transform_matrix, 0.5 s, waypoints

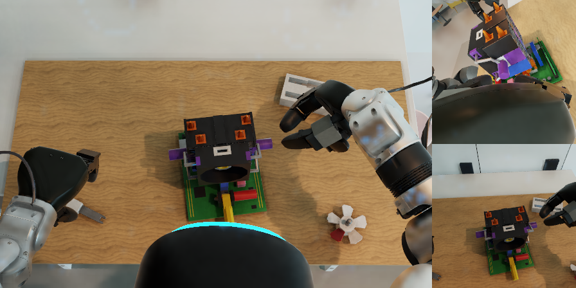R 326 -71 122, -33 83 -45, 86 7 -50, 26, tips -30 66 135, -29 100 127, -56 40 57. L 226 228 72, 5 -7 -100, 95 -29 6, 46, tips 5 56 133, 7 110 136, 43 42 57. Camera 0 0 859, 38 4 -92, 9 -100 -1
right matrix: 0.384 0.861 -0.332 0.326 0.554 0.073 0.829 -0.071 0.739 -0.503 -0.449 0.122; gripper: 0.026; thumb: -0.030 0.066 0.135; index: -0.029 0.100 0.127; middle: -0.056 0.040 0.057
left matrix: 0.297 0.954 0.045 0.226 0.953 -0.294 -0.067 0.228 -0.051 0.063 -0.997 0.072; gripper: 0.046; thumb: 0.005 0.056 0.133; index: 0.007 0.110 0.136; middle: 0.043 0.042 0.057

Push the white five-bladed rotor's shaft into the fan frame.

right matrix: 0.385 0.861 -0.333 0.326 0.553 0.074 0.830 -0.071 0.739 -0.503 -0.448 0.122; gripper: 0.033; thumb: -0.030 0.067 0.135; index: -0.029 0.099 0.126
left matrix: 0.356 0.932 0.067 0.221 0.923 -0.362 0.132 0.248 0.147 0.015 -0.989 0.036; gripper: 0.052; index: 0.006 0.109 0.136
